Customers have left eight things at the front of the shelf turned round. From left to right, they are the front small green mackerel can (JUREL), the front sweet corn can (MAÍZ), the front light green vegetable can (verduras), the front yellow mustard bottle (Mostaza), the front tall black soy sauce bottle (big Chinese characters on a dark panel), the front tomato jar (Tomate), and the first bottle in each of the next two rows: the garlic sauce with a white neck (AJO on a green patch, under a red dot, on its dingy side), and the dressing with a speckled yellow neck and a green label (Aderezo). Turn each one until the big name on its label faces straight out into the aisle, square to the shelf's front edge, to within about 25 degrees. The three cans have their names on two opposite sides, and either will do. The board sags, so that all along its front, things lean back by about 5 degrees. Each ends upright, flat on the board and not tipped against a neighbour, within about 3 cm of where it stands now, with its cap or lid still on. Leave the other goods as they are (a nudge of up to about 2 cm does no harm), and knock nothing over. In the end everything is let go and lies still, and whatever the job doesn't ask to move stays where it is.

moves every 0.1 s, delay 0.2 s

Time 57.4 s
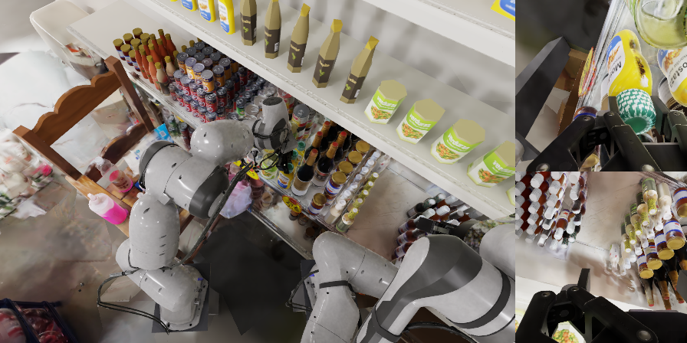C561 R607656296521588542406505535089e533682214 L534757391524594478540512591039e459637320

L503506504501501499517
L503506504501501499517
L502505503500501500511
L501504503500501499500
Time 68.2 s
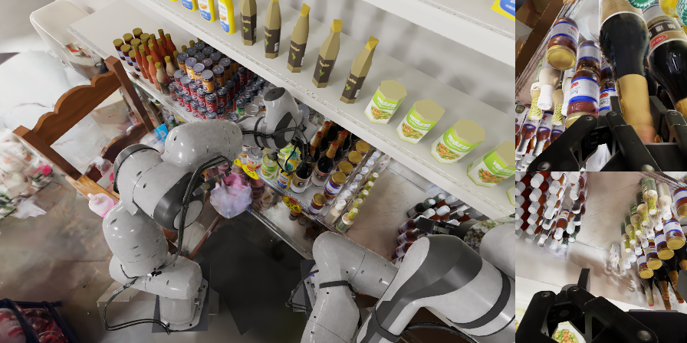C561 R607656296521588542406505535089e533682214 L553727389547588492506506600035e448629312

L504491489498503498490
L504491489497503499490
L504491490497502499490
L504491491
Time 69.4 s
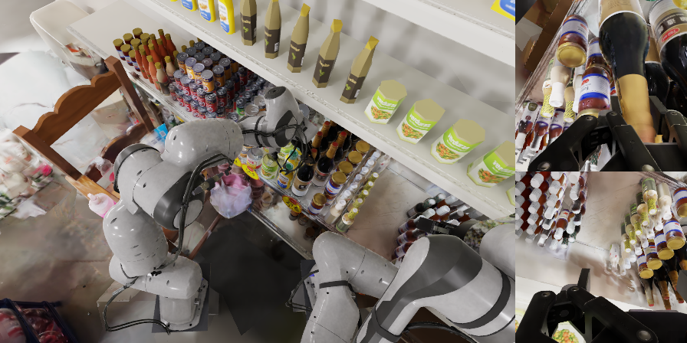C561 R607656296521588542406505535089e533682214 L555726386547587488511508599035e448629312

L499498499
hold
hold
L499502499
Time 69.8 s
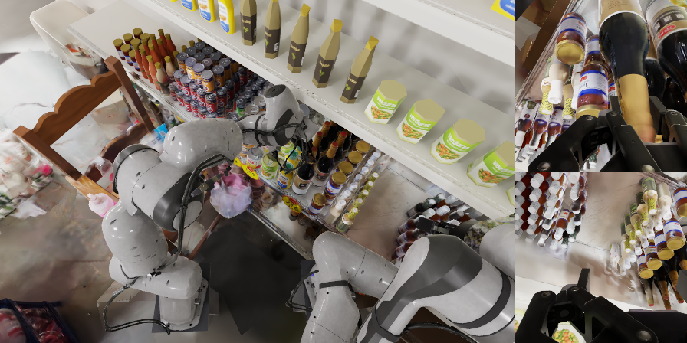C561 R607656296521588542406505535089e533682214 L555725387548587488510508599035e448629311

L499502500
L499502500
L499502500
L499502500
L499502500
L499502500
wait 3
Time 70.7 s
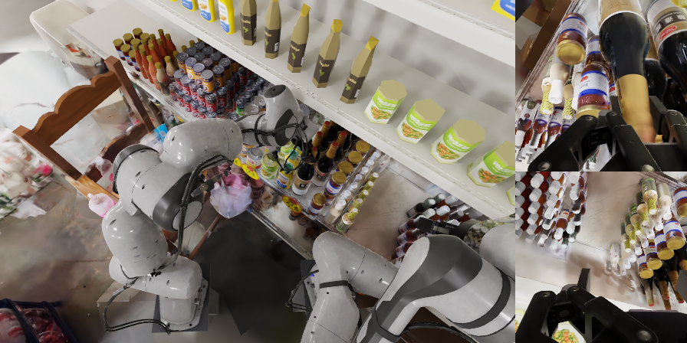C561 R607656296521588542406505535089e533682214 L555725386547587488510508599035e448629311

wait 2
L500501501
L500502501
L501504501
L502506501
L502507502
L503507502
L503506503501500499531
L504504503501500499531
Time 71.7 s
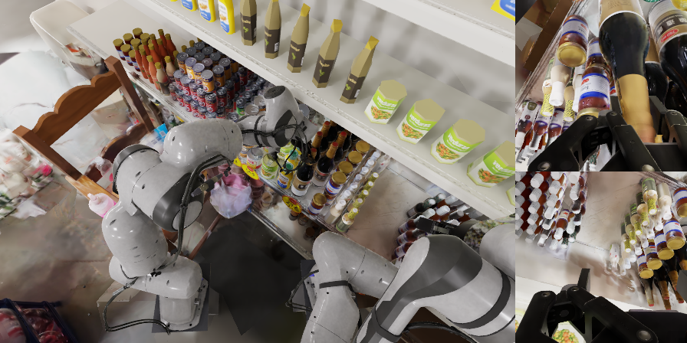C561 R607656296521588542406505535089e533682214 L554726386547587488510509599035e448628311

L504503503501500499531
L502508500500501500524
L500516497499501501515
L499519496499501501507
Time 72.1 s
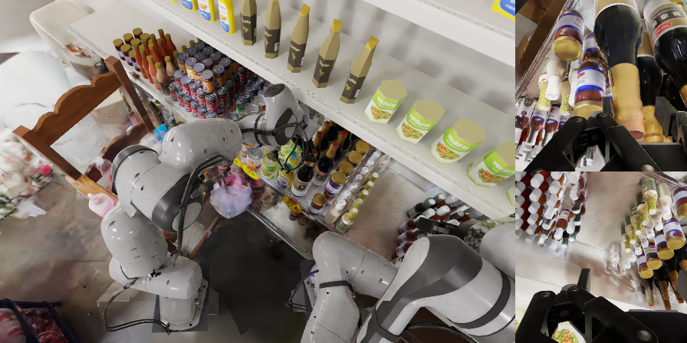C561 R607656296521588542406505535089e533682214 L555722388549587490509506599063e448628311

L500518497
L500514498
L501508499
L501503500
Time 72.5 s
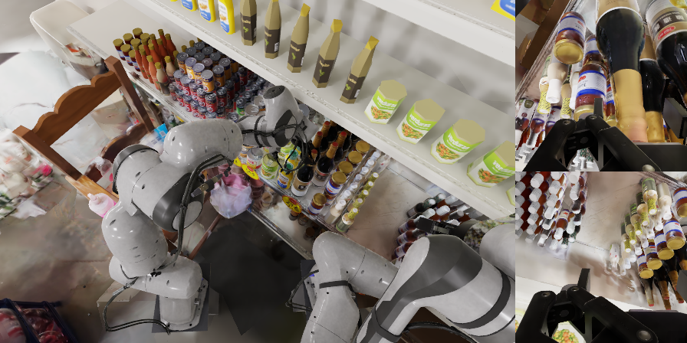C561 R607656296521588542406505535089e533682214 L555727387548587489508508599066e448629312

hold
L499498501
L499498501
L497497501
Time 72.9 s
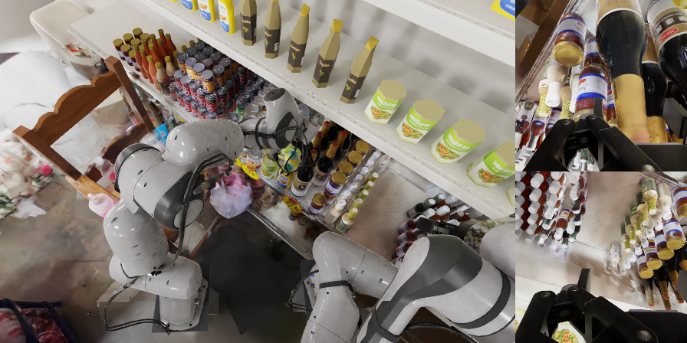C561 R607656296521588542406505535089e533682214 L555728387548587489509508599066e448629312

L496496500
L494494501
L491491501
L488488502
L484486502
L482485501
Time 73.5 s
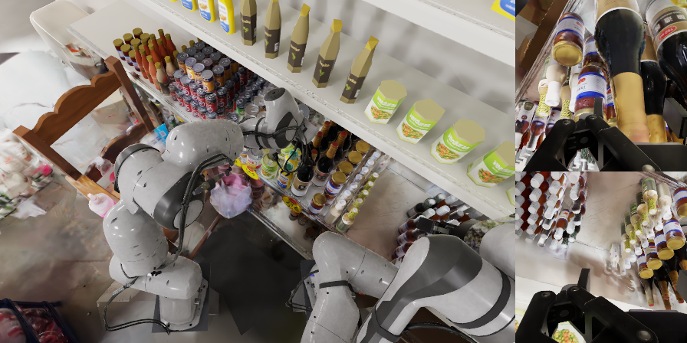C561 R607656296521588542406505535089e533682214 L555726387549587490510506599066e448629312

L480485499
L480485498
L480485497
L480485496
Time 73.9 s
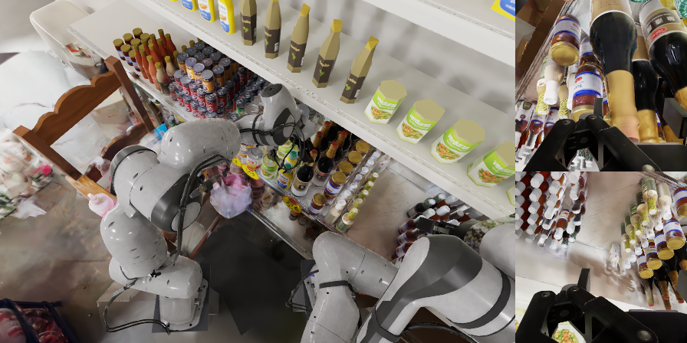C561 R607656296521588542406505535089e533682214 L552723389548587491509505599066e447628310

L480485496
L480484496
L480484496
L481485494497498501500
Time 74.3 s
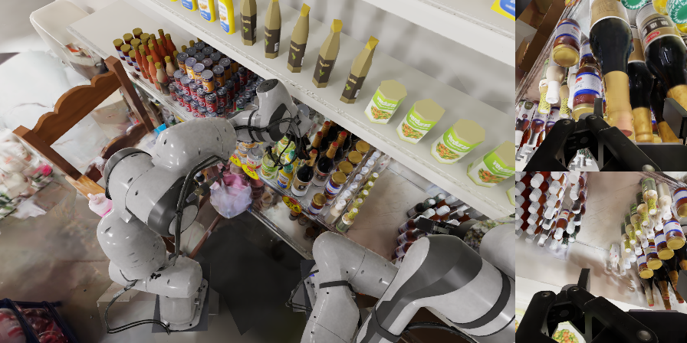C561 R607656296521588542406505535089e533682214 L549719390548587491510505599066e446626307

L482487492497495501500
L486492488498488501500
L488497483498481501500
L492502479499472502500
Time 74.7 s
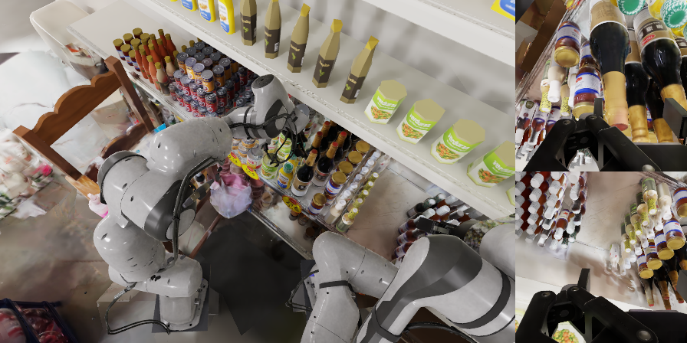C561 R607656296521588542406505535089e533682214 L545716390548587492507505600066e445625304

L497507475500467502500
L499509472501464503500
L499511472501463503500
L497511475501462504500
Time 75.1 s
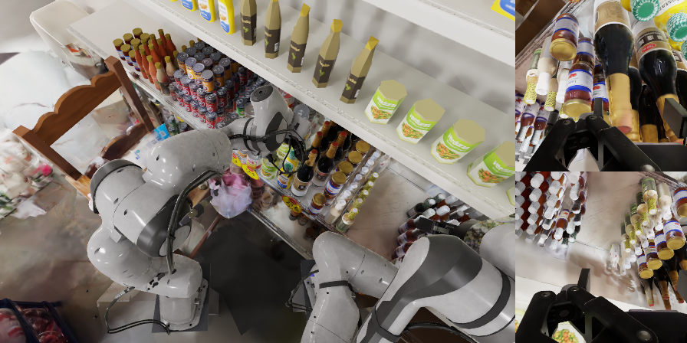C561 R607656296521588542406505535089e533682214 L546718385547588505479505598066e444623296

L496511478501461503500
L497511483502461503500
L498510487502464502500
L497507493501472502500
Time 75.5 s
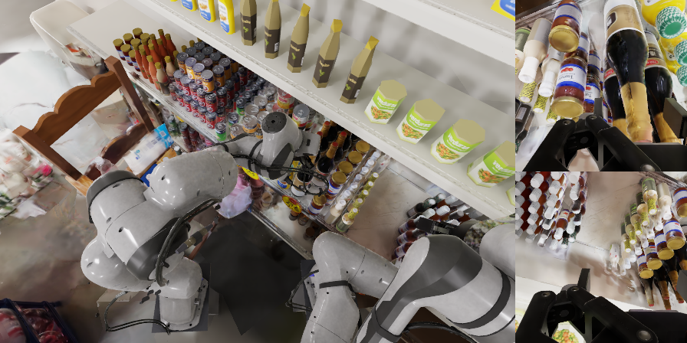C561 R607656296521588542406505535089e533682214 L548721378539589523446502584066e444622289

L498506497501470501500
L498506500501470501500
L498506502501474501500
L501507500501471502500
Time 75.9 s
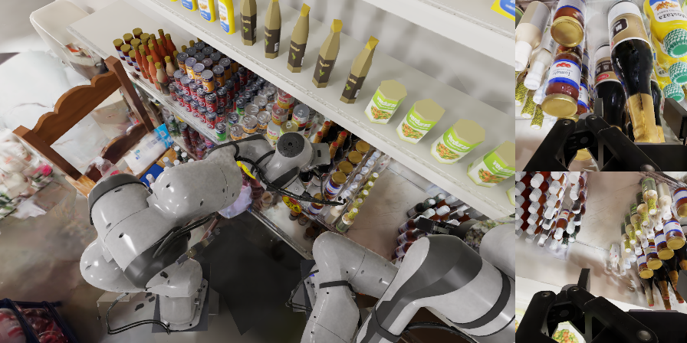C561 R607656296521588542406505535089e533682214 L549723374528589536423499564066e445622287

L503508501500467502500
L506507503500466502500
L509505504501467501500
L509504507500474500500
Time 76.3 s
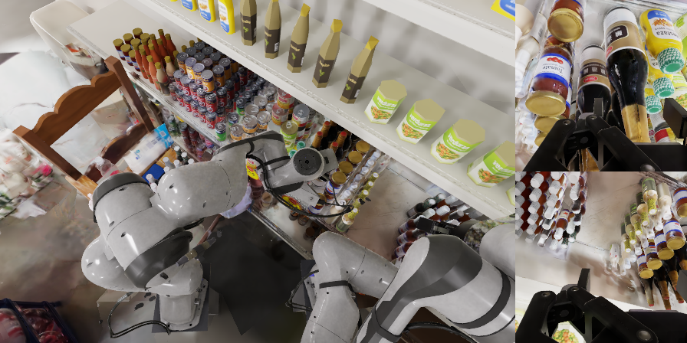C561 R607656296521588542406505535089e533682214 L550726371516589543410496543066e446622289

L508504507499480500500
L505503508499486500500
L503502508499491500500
L501501507499494500500
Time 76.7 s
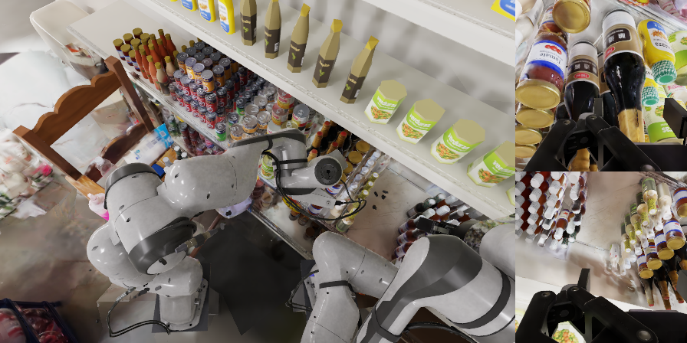C561 R607656296521588542406505535089e533682214 L552727371507589546403496524066e448623294

L500500506500495501500
L499499506500496501500
L499499506500496501500
L501499505
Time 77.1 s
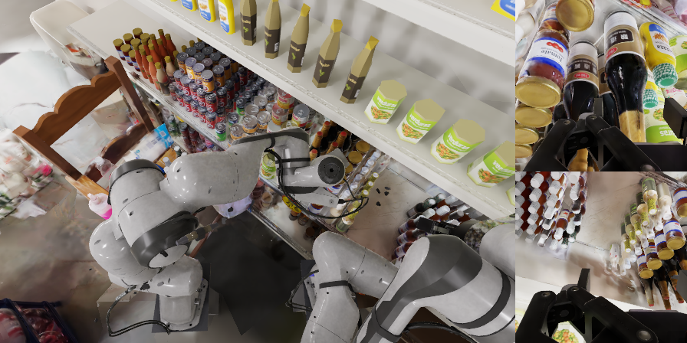C561 R607656296521588542406505535089e533682214 L552727372506589546402496521066e448624297

L501500503
hold
hold
hold
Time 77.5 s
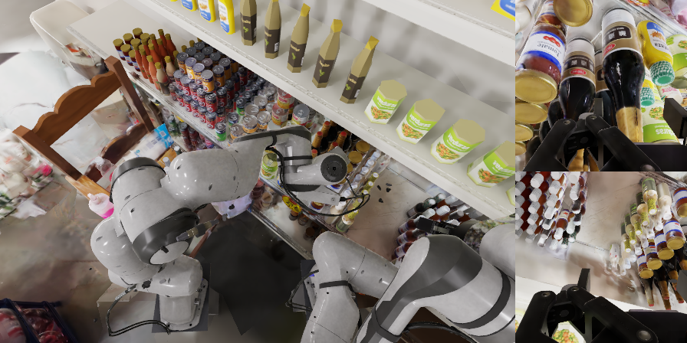C561 R607656296521588542406505535089e533682214 L552727373505589546402496518066e449624298

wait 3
L499499501
L499499502
L500499508
L501499514
L502500522
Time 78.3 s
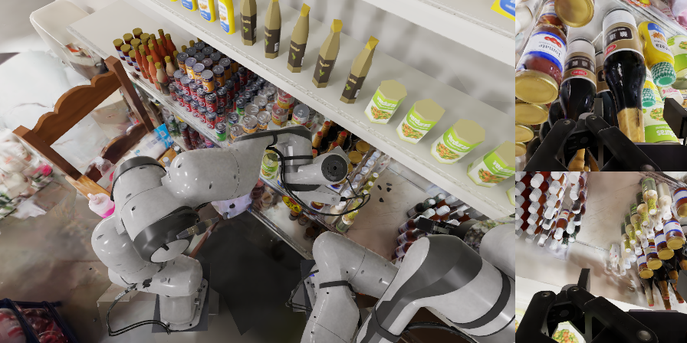C561 R607656296521588542406505535089e533682214 L552727374504589546402495519066e449625299

L503501528
L504503531
L505504531
L505504527
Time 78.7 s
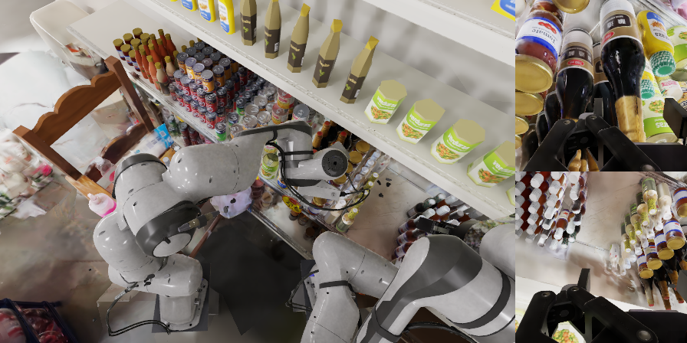C561 R607656296521588542406505535089e533682214 L552726380504588547402495518066e449626302

L505504522
L505503515
L505501510
L504500505500503501500
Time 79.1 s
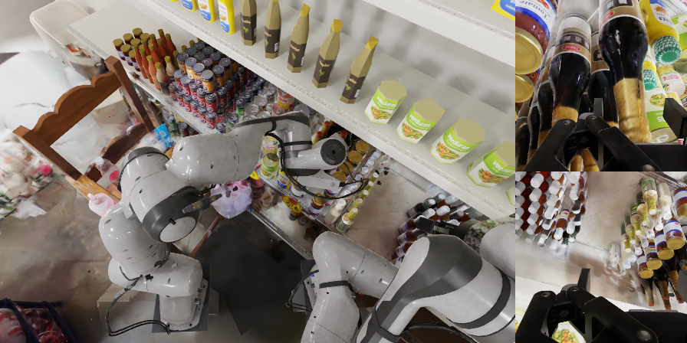C561 R607656296521588542406505535089e533682214 L553727387504589546401496516066e450628308

L503499503500503501500
L502499502500503501460
L502500502500503501460
L501500502500503501460
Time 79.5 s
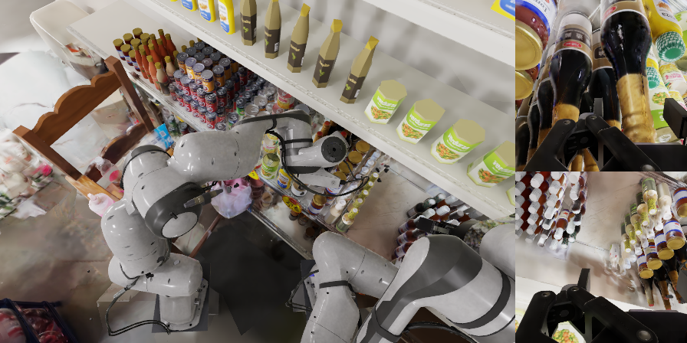C561 R607656296521588542406505535089e533682214 L554727387504589546401496517064e450628309

L501500502500502500460
L501500501500501500460
L501500501500501500464
L501500501500501500466
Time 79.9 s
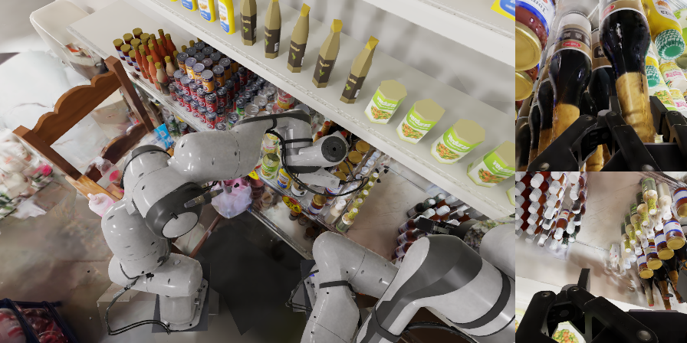C561 R607656296521588542406505535089e533682214 L554727388504589546402495518035e450628309

L501500501500500499466
L501500501500500499466
hold
hold
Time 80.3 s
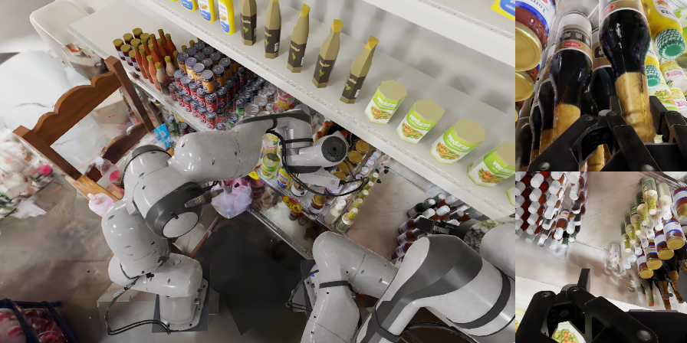C561 R607656296521588542406505535089e533682214 L554727388504589546402495519035e450628310

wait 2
L500498498
L500497495
L501493494
L502489494499501500490
L503485494499506499490
L504480494499511499490
L504479495499519498490
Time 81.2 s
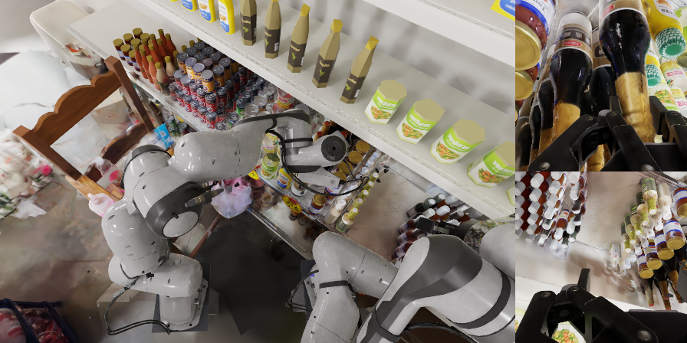C561 R607656296521588542406505535089e533682214 L554727388505589546402495520035e450628310

L502477496500526497490
L498477497501531497490
L495476498502534497490
L494476498503536497490
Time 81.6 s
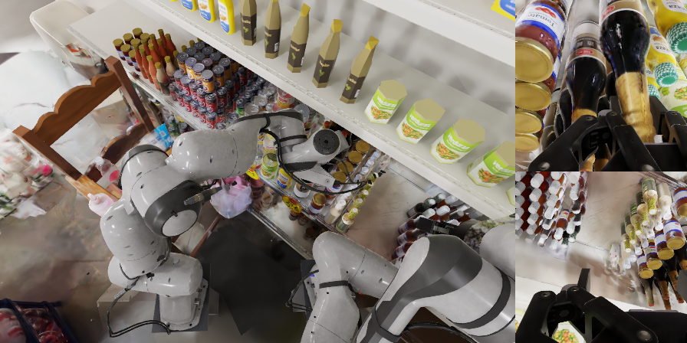C561 R607656296521588542406505535089e533682214 L557727387518591538410500544035e448628310

L494476498503537497490
L496477498504537496490
L497478498504537496490
L499480499504537496490
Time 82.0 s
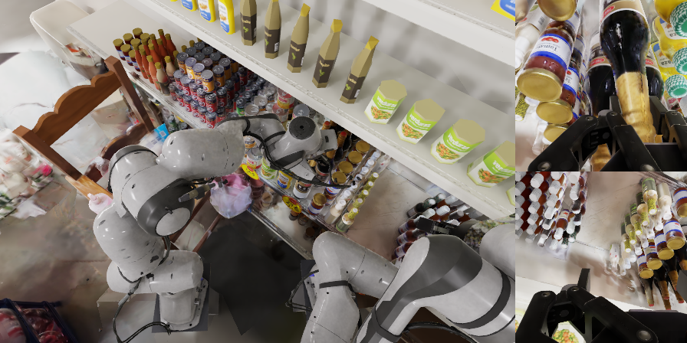C561 R607656296521588542406505535089e533682214 L556726387535591523437505578035e443627310

L502482499503537496490
L505485498501536495490
L507486497499535495490
L509486499497532495490
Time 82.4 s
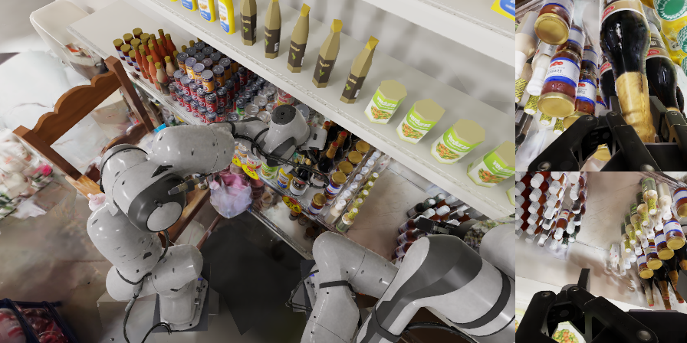C561 R607656296521588542406505535089e533682214 L553726386543590510470503595035e438628314

L509486501497530494490
L508488500497525495490
L507490498497521496490
L506491496498515497490
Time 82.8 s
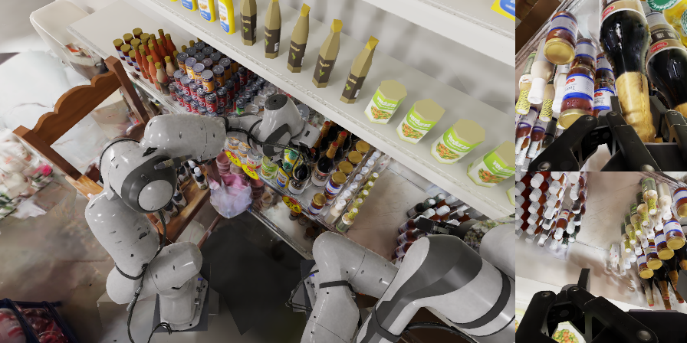C561 R607656296521588542406505535089e533682214 L553727388546589497495506600035e434632322

L505492494498511498490
L504492492499508499490
L503492491499506500490
L503492491499504500490
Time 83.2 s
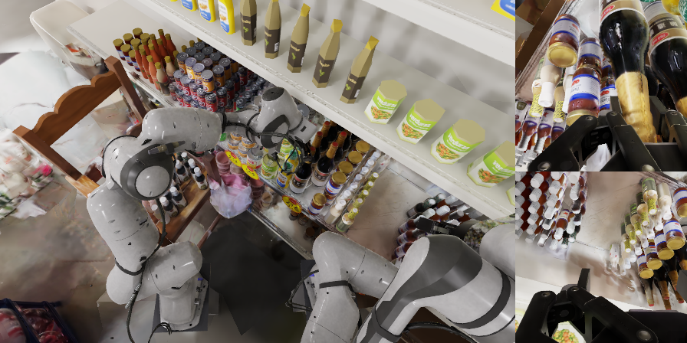C561 R607656296521588542406505535089e533682214 L554727389548587491506507600035e431636328

L502492490499503501490
L502492490
L502492490
L502492491
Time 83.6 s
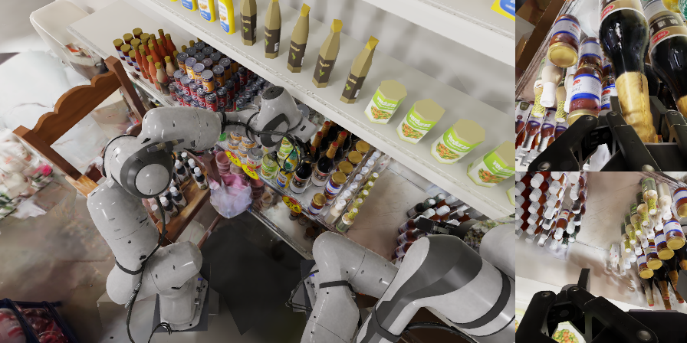C561 R607656296521588542406505535089e533682214 L554727389548587490508507599035e431636329

L501492494
L502492498
L502493502
L502494503
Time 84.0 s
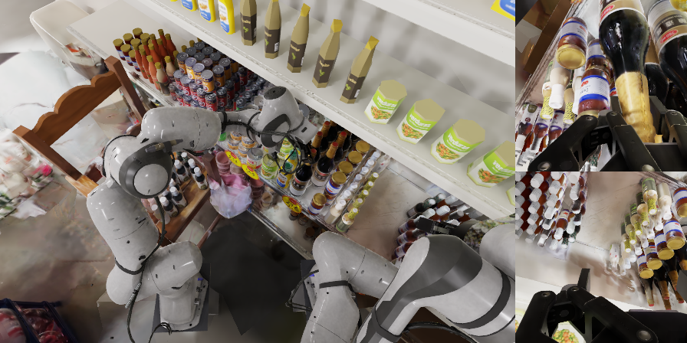C561 R607656296521588542406505535089e533682214 L554727386546588487511508599035e430636329

L502495503
L502495503
L502496502
L502498502
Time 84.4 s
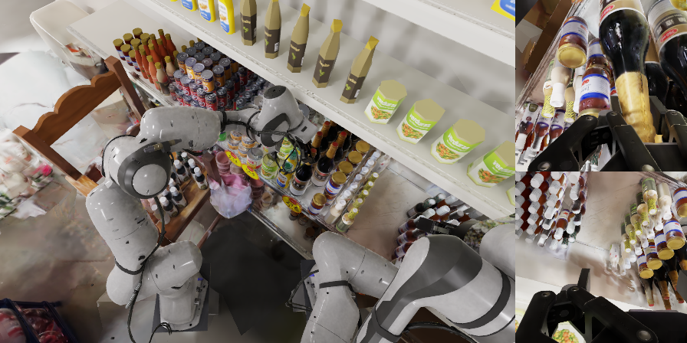C561 R607656296521588542406505535089e533682214 L554726386547587488511508599035e430636328

hold
hold
hold
hold
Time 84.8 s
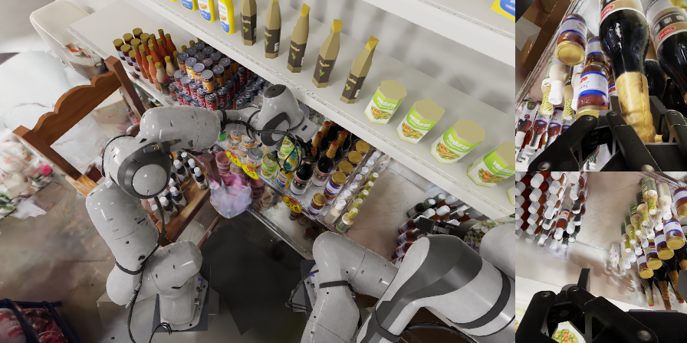C561 R607656296521588542406505535089e533682214 L554725387547587488510508599035e430636328

L501501500
L502502500
L503505499
L503507499
L503508500
L503508501
L503507501501500499532
L502506501501500499532
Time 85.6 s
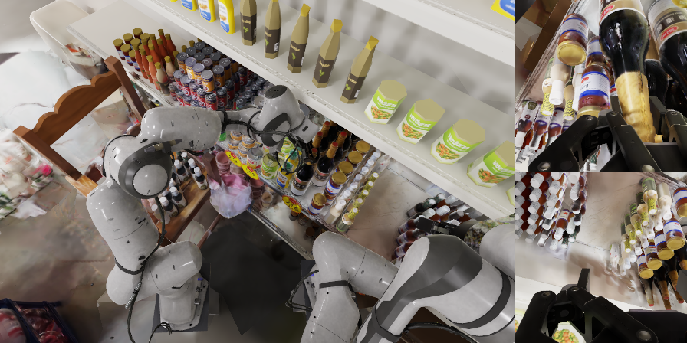C561 R607656296521588542406505535089e533682214 L555726386547587488510508599035e431636328

L502505501501500499532
L498510498500500501524
L494518495499501502515
L493520494499501502507
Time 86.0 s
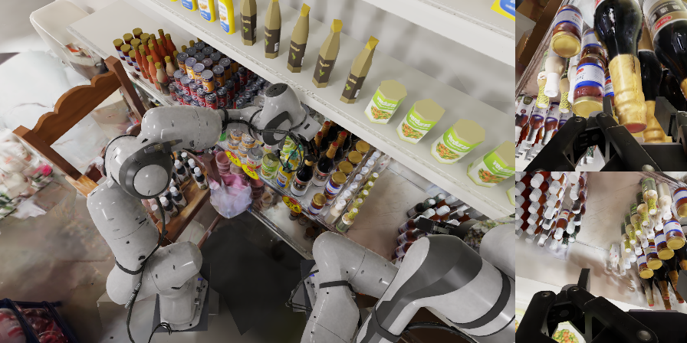C561 R607656296521588542406505535089e533682214 L557722388549586490509506599059e431636329

L494518495
L496513496
L498507499
L500503500
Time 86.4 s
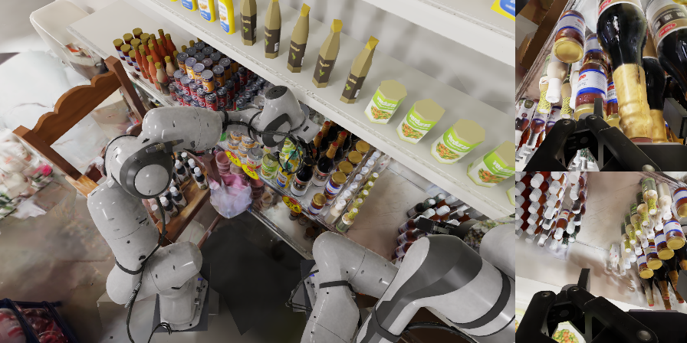C561 R607656296521588542406505535089e533682214 L555726386548587489509508599066e431636329

hold
hold
hold
L498499501500500501500
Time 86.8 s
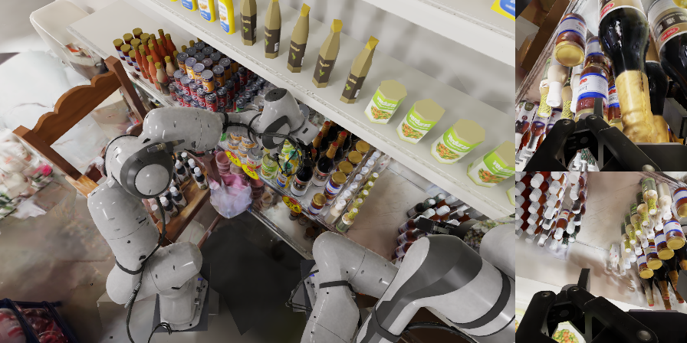C561 R607656296521588542406505535089e533682214 L555727386548587489509507599066e431636329

L495499501
L489499502500499503500
L483498502500499505500
L475497502500498508506
L467496502500498511506
L463497499501497513505
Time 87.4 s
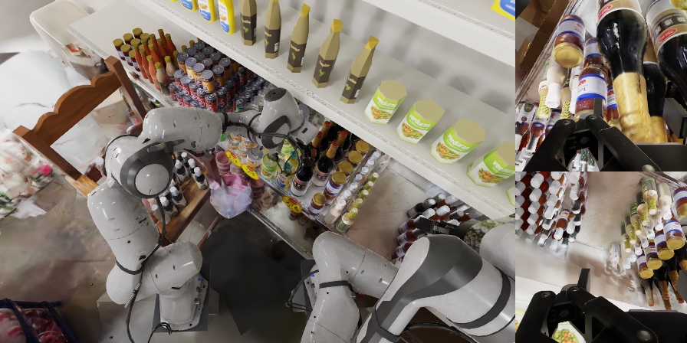C561 R607656296521588542406505535089e533682214 L554728387547588489509507599067e431636328

L462497496501496514500
L465502484501494516500
L468508472501492517500
L473515457501490519500
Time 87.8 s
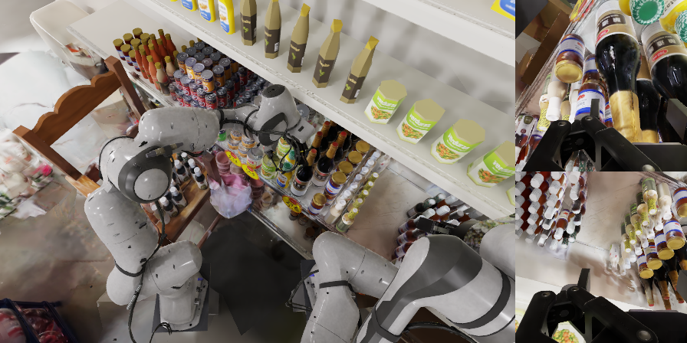C561 R607656296521588542406505535089e533682214 L546728388539592490507507599072e432633323

L475520446501488521500
L478525440500486522500
L480527439500485521500
L489530445500486518500
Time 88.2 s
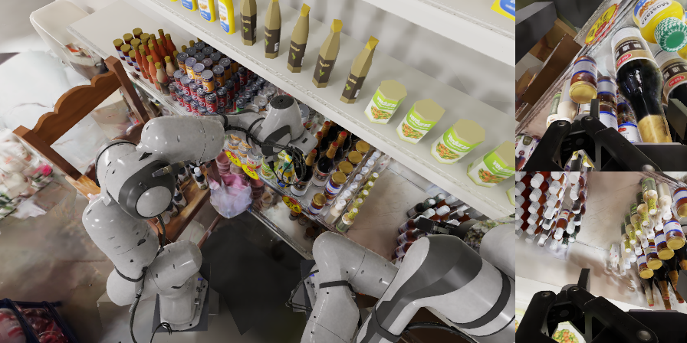C561 R607656296521588542406505535089e533682214 L542733375525597493499507600072e436628314

L497533452501486514500
L510537465501487509500
L522541475502487504500
L529541483501488500500
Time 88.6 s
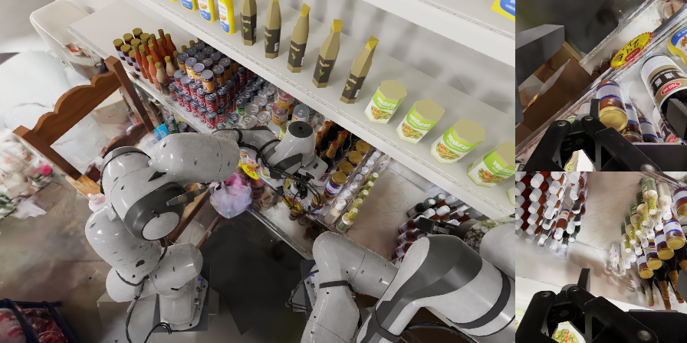C561 R607656296521588542406505535089e533682214 L542742359511599497488505599072e442626309

L533542486499490497500
L527534490498492497500
L522525495498493498500
L514513501498494499500
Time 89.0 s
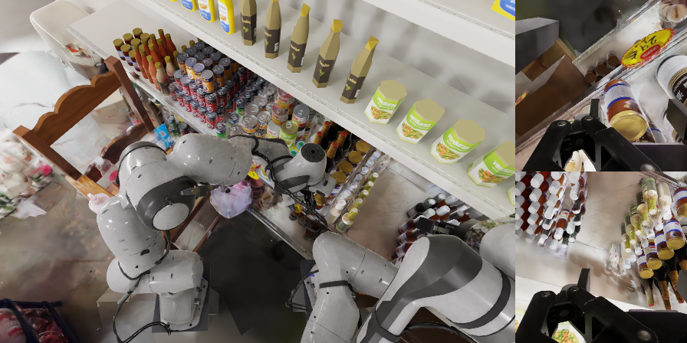C561 R607656296521588542406505535089e533682214 L551754353512599500480502598072e447630314

L510504505499495499500
L506499506499496499500
L504497507500496500500
L503496506500496500500
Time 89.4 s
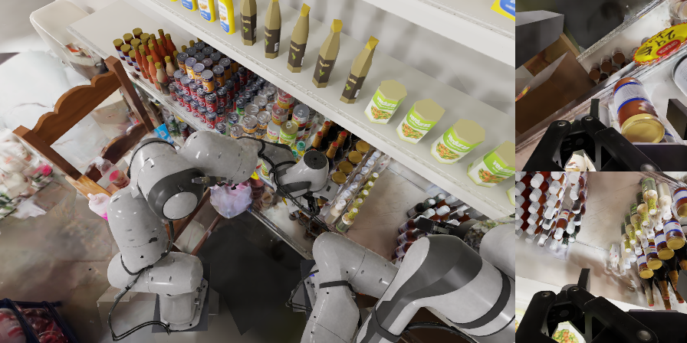C561 R607656296521588542406505535089e533682214 L553758351513599499478504598072e449633319

L502497505500497500500
L502498504
L500499502
hold
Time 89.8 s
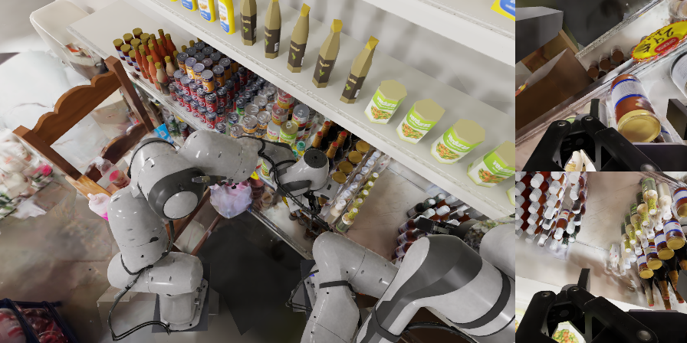C561 R607656296521588542406505535089e533682214 L554757353513599500476503597072e449633319

hold
hold
hold
hold
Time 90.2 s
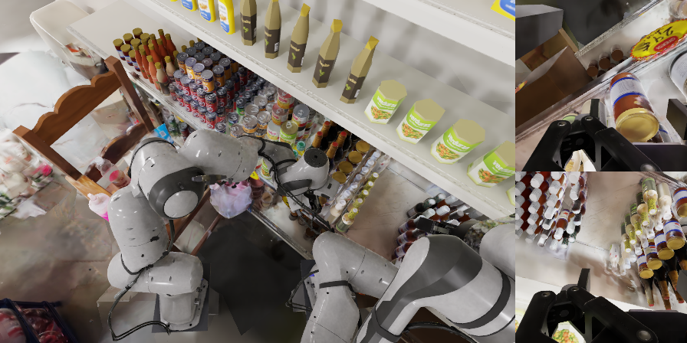C561 R607656296521588542406505535089e533682214 L554757353513599499475504597072e449633320

hold
hold
hold
L502501502
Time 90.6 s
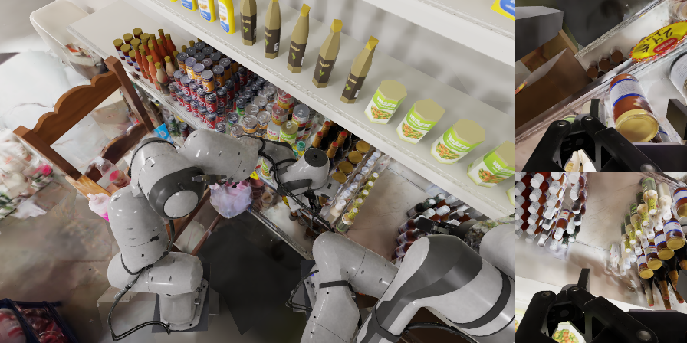C561 R607656296521588542406505535089e533682214 L554757353513599499476504597072e450634320

L504503504
L509508508
L514513512
L516518512
L517522511
L518524509
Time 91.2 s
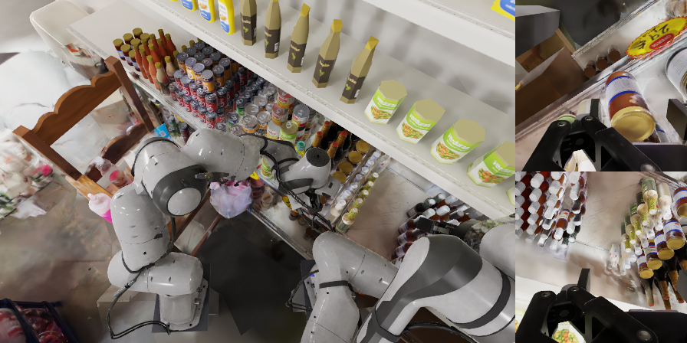C561 R607656296521588542406505535089e533682214 L556759356512599501476502597072e452636323

L518523507
L522517506
L525512507
L524506507
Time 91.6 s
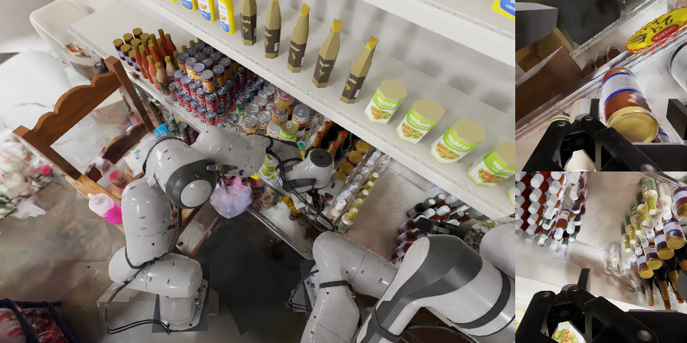C561 R607656296521588542406505535089e533682214 L560766357512599499476503597072e456641328

L522503507
L516501506
L512500505
L508499504
